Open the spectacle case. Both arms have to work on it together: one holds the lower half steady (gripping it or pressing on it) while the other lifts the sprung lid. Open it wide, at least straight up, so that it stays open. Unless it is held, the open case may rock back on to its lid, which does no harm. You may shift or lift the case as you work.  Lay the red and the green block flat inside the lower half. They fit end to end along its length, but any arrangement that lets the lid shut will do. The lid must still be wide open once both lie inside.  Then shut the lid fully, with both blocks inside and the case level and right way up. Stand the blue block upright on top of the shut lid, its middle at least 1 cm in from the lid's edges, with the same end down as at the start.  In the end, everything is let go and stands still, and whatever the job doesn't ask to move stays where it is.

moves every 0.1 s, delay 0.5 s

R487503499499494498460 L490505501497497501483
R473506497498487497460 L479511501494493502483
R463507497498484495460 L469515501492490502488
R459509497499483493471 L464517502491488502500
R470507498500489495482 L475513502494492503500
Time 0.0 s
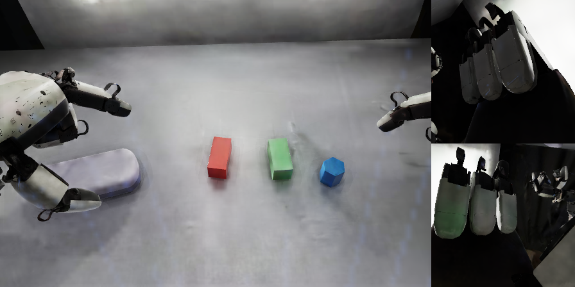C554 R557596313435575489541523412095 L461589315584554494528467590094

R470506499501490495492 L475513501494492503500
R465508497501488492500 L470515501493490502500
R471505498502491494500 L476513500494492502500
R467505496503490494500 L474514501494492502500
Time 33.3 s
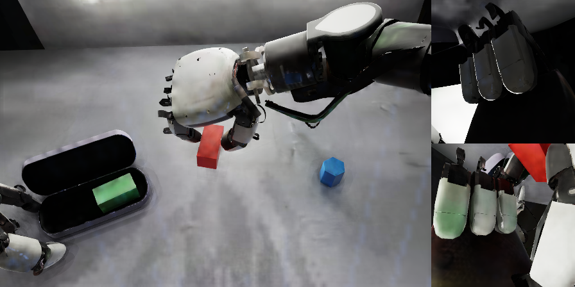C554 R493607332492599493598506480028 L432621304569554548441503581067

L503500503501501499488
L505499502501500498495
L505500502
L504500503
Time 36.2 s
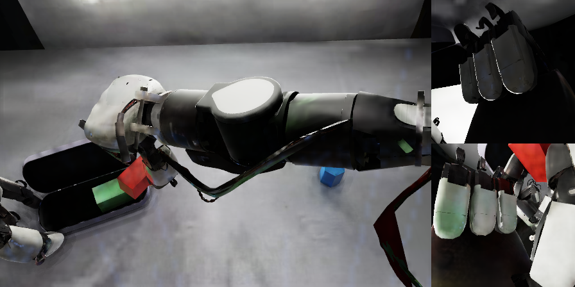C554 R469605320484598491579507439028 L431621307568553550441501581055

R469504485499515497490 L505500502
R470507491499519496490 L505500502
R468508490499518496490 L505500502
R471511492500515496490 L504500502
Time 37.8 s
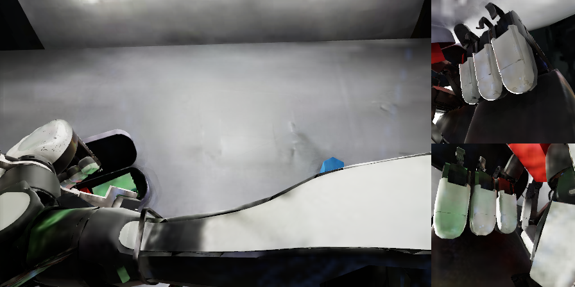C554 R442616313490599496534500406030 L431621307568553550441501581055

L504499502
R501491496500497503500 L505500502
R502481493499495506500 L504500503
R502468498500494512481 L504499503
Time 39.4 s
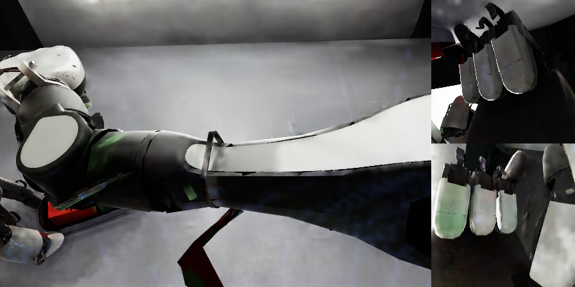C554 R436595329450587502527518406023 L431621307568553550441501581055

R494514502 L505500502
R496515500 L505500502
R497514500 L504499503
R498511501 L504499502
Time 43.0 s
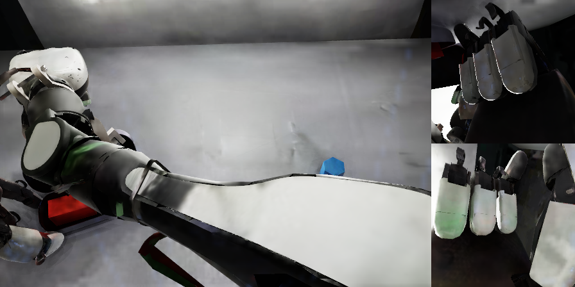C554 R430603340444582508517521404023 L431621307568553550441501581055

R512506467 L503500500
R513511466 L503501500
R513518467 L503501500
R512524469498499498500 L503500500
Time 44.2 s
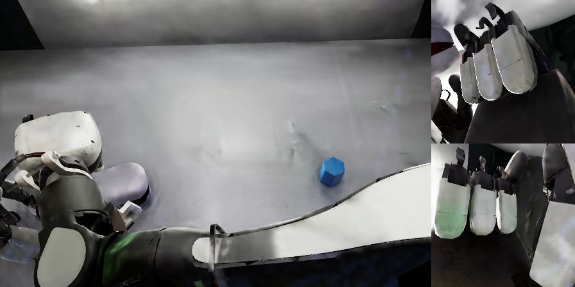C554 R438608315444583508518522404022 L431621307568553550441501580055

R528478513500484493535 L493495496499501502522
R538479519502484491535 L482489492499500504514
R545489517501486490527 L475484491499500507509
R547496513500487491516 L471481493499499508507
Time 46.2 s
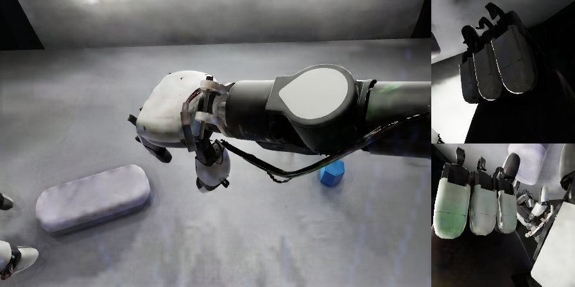C554 R487605320486598486582504443050 L424617302564561547441500581077

R541501503502490498500 L499498502
R531501505501495499500 L498498502
R533500506501495499500 L499498502
R536500505502492500500 L499498502
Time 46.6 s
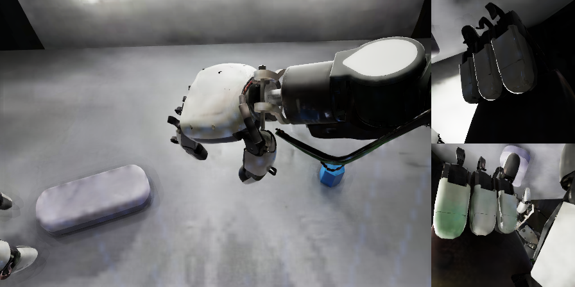C554 R499604321490599486589503454050 L424617302564561547441500581077

R541500503502490500500 L499498501
R531500504501495499500 L498498501
R531500505502496499500 L498498502
R530500504502494500500 L499498502
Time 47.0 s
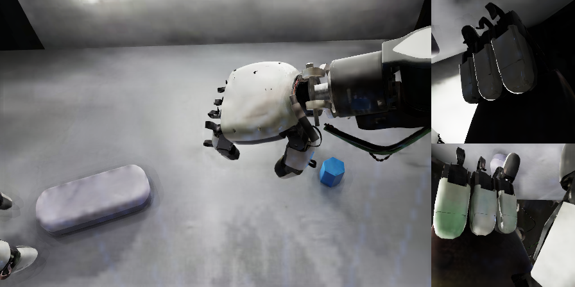C554 R511604322494599488594502465050 L424617302564561547441500581077

R530500501501494501500 L499498502
R528500504502496500500 L499498502
R522500504501497500500 L499498501
R516503502501496500500 L498498501
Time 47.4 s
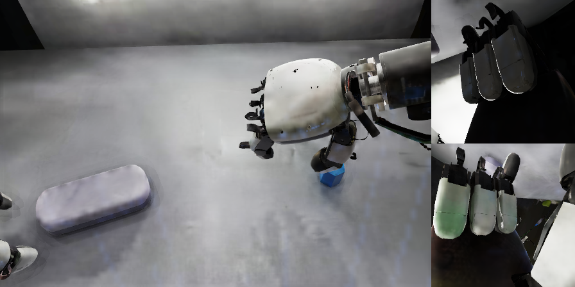C554 R523604323495599491597502476050 L424617302564561547441500581077

R511506501501496501500 L498498501
R508507500500497501500 L499498502
R506507500499497500500 L499498502
R505506500500497500500 L499498502
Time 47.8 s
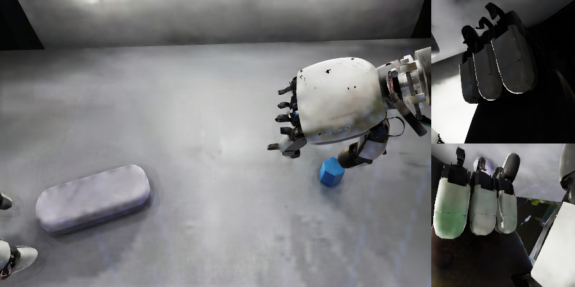C554 R532605324496600493599503484050 L424617302564561547441500581077

R504506501500497501500 L498498502
R505506500500497501500 L498498502
R503504501 L499498501
R501502500
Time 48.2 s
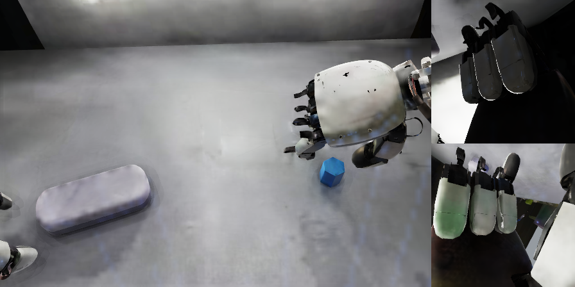C554 R536606324495600493599504489050 L423617302564561547441500581077

L499498501
L499498501
L499498502
hold
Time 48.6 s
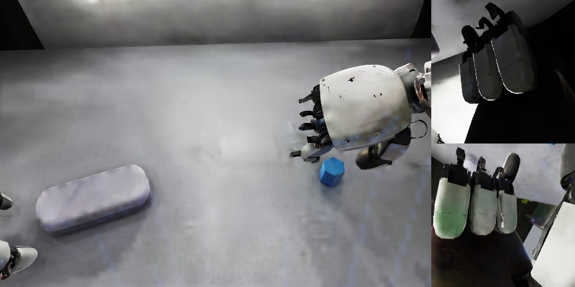C554 R538609324495600493600504492050 L423617302564561547441500581077

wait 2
R500509500499500499500
R501517501498500497500
R500521500497500497500
R499520500498500497500
R499515499
R499511499498500499500
R499506500499500499460
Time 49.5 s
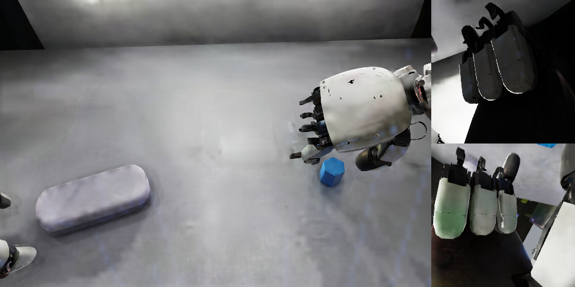C554 R538610324495600493600504493050 L423616302564561547441499581077

R499503501500500499460
R500501501500500500468
R500500501500500500485
R500500500500500500485
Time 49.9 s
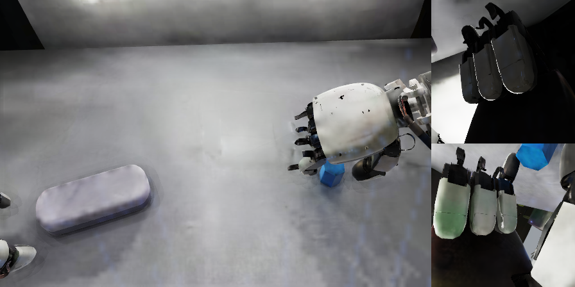C554 R539617324499600490600500493050 L423616302564561547441499581077

R500500500500500500485
R499487500501500501490
R498475500502500503490
R493465500503501503490
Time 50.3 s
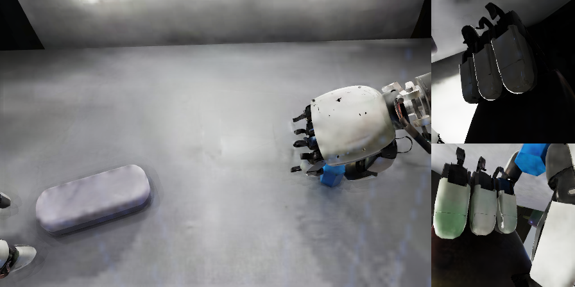C554 R539618324499599490600500493028 L423616302564561547441499581077

R490461502503503502490
R493474502503502501490
R498488502
R503498501
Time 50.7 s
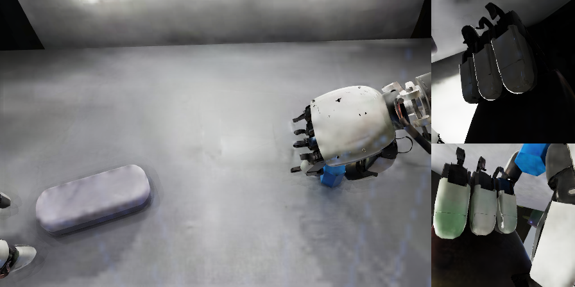C554 R538617324499599490600500493028 L423616302564561547441499581077

R503499502
R502499501
hold
R502499501
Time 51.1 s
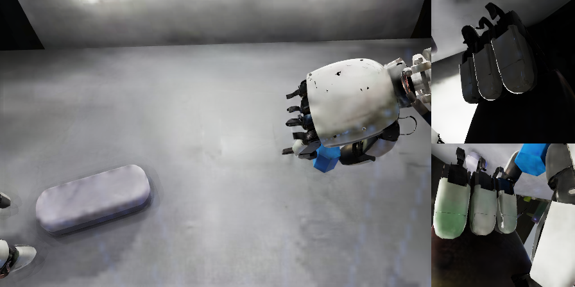C554 R534605323495600492600504492028 L423616302564561547441499581077

R501499501
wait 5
R486499499499499500490
R471498498498498500490
R468497498499497501490
R462496496500496502490
R460497495499497501490
R457497496499497501490
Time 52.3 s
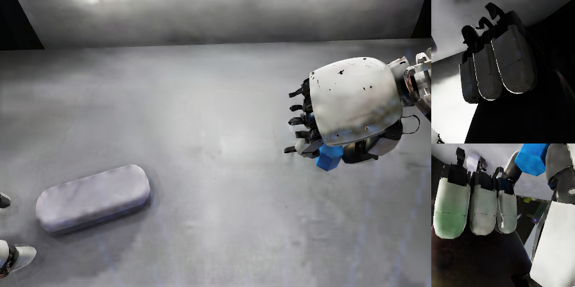C554 R535605324496600493600503491028 L423616302564561547441499581078

R466497496499497501490
R465498496500497501490
R463498496500497500490
R458497497
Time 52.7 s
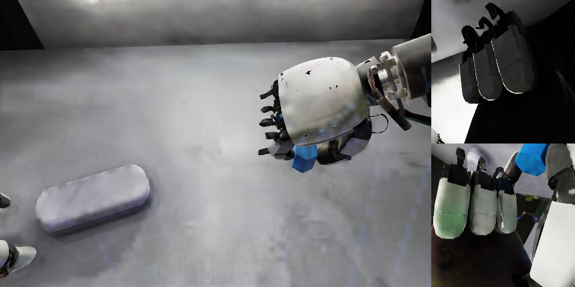C554 R525605323496600491600503493028 L423616302564561547441499581078

R466497496
R465497496
R463497496499498500490
R459496497
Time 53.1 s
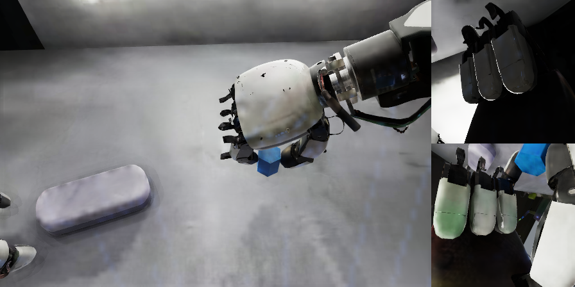C554 R512604322497599490600503496028 L423616302564561547441499581078

R466496496
R465497495
R463498495
R458497497501500499490
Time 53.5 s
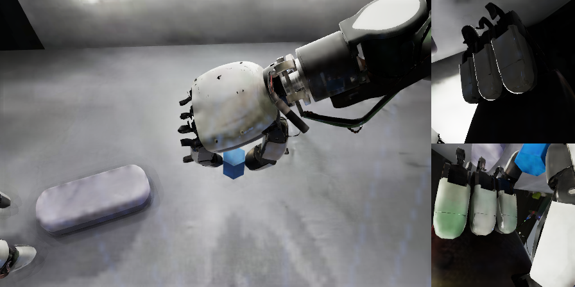C554 R500603321497599489600503497028 L423616302564561547441499581078

R466497496
R464498495
R462500495500500500490
R458500496500501499490
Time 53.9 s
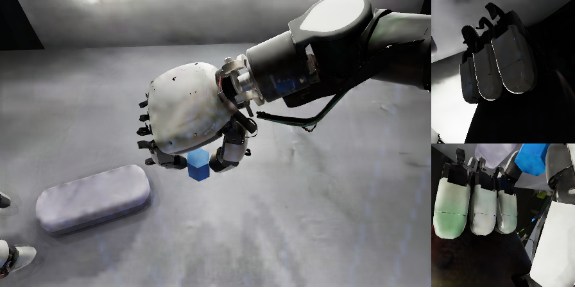C554 R488602320497599488600503498028 L423616302564561547441499581078

R466499494
R464499493501500500490
R462501494500502499490
R458502497501503499490
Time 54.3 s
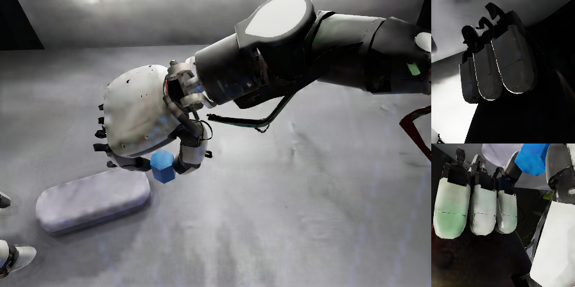C554 R476602319498599489600501497028 L423616302564561547441499581078

R466500495
R476507493
R484514495500500500490
R492515499
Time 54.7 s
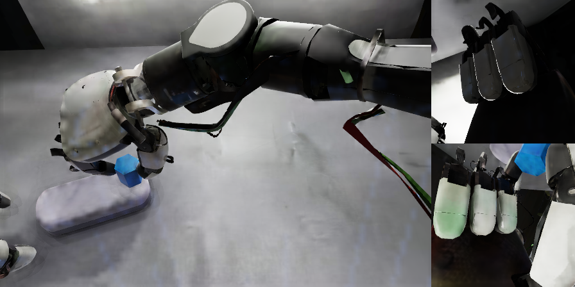C554 R464602318499599488600500495028 L423616302564561547441499581078

R497515498
R498508498499500500533
R498502499500500500533
R498500498500500500525
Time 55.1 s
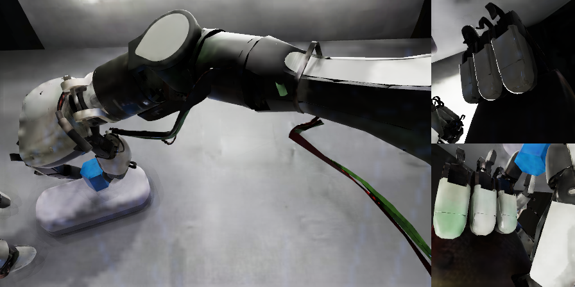C554 R454604317499599489600500493028 L423616302564561547441499581078

R499500498500500500515
R499500499500500500510
R499500499500500500507
R499500500500500500506
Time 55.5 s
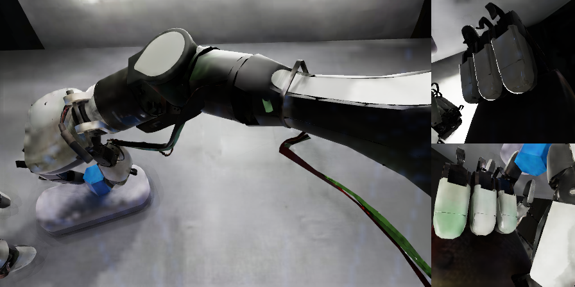C554 R453608317500599490600499492035 L423616302564561547441499581078

R499500500500500500505
hold
R499486499
R500473499
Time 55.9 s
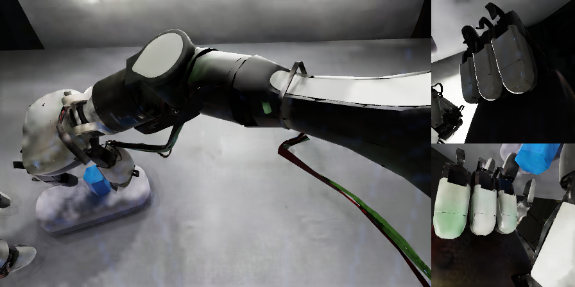C554 R453608317500599490600499492050 L423616302564561547441499581078

R506464508
R514462518
R518475520
R517487518
R512494511
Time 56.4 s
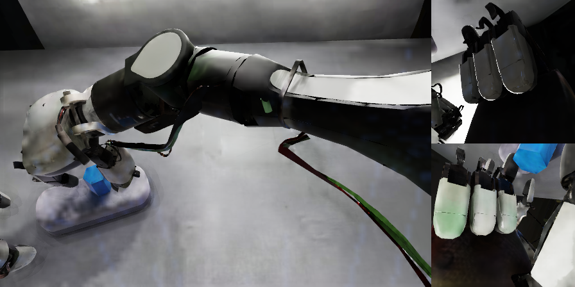C554 R453606316501599489600498492051 L423616302564561547441499581078

R509497506
R507496506
R506496506
R505495506
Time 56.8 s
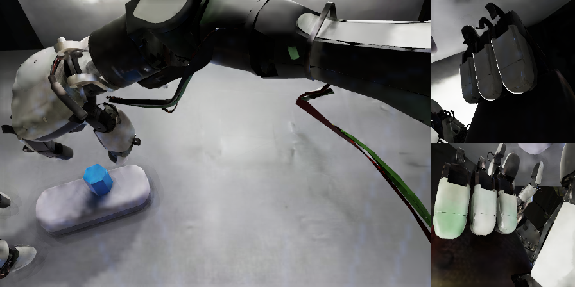C554 R456594321499599490600500492051 L423616302564561547441499581078

R505495507
R504496505
R502498503
hold
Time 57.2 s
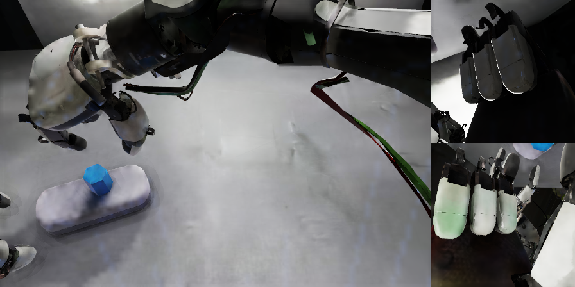C554 R460594323500599489600499492051 L423616302564561547441499581078

hold
hold
hold
hold
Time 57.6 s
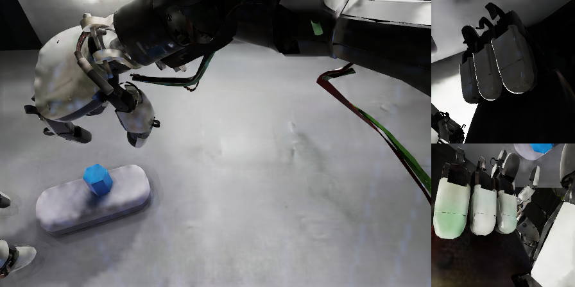C554 R461592325500599490600499492051 L423616302564561547441499581078

hold
hold
hold
hold
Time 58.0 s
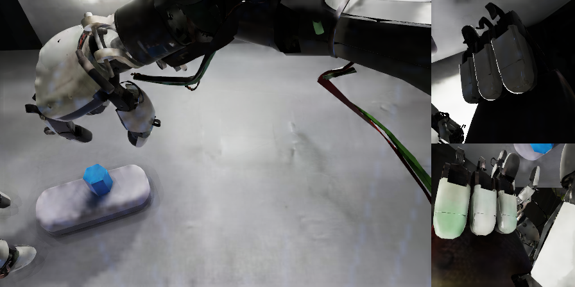C554 R462592325500599490600499492051 L423616302564561547441499581078

hold
hold
hold
hold
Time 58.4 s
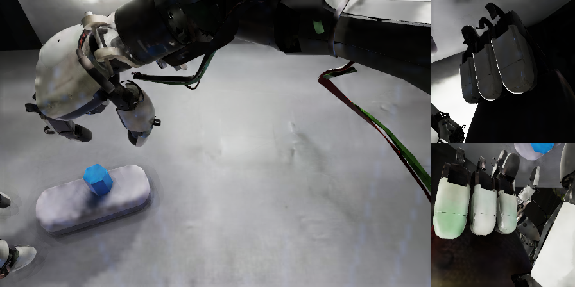C554 R462592325500599490600499492051 L423616302564561547441499581078

done
